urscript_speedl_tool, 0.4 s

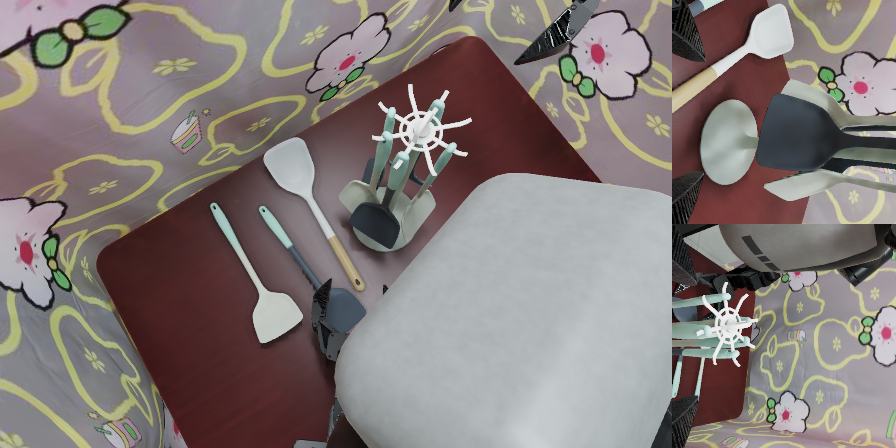R 158 418 311, -65 41 -64, -70 0 71, 92. L 41 787 86, 12 34 93, 99 -1 -12, 92. Camera 873, 0 97 23, 100 0 0

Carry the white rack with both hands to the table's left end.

speedl(in_tool([0.025, -0.012, 0.056, 0.31, 0.04, -0.14]), a=5) # right
rq_move(0) # right
speedl(in_tool([0.000, 0.043, 0.034, -0.12, 0.05, 0.04]), a=5) # left
rq_move(0) # left
